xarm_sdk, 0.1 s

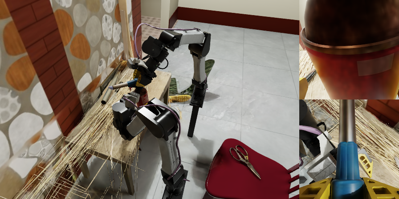R 272 47 734, 53 43 -73, 66 -75 3, 30. L 269 34 605, -17 -98 0, -98 17 -3, 93. Camera -30 757 1324, 24 -70 -67, -95 -32 0
right.set_servo_cartesian([271.8, 46.8, 733.9, 177.8, -43.0, 42.7])
right.set_gripper_position(267)
left.set_servo_cartesian([268.7, 33.7, 604.9, -94.7, -88.2, 174.7])
left.set_gripper_position(840)

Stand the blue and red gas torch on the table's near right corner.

right.set_servo_cartesian([274.2, 44.7, 765.2, 178.4, -47.2, 41.8])
right.set_gripper_position(0)
left.set_servo_cartesian([267.7, 36.5, 586.8, -242.1, -88.4, -37.4])
left.set_gripper_position(843)
